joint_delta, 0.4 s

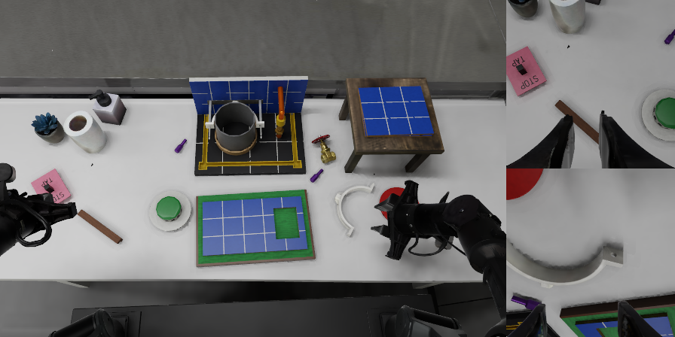R joints -16 70 -30 34 48 73, 218 -270 107, 28 32 -91, -92 37 -15, 41. L joints 24 48 -54 -13 65 21, 207 353 291, 61 9 -79, 11 -99 -3, 17. Camera 3 5 849, 42 -1 -91, -2 -100 0

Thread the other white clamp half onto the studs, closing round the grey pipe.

R505524537529488527499 L538513511470500536501
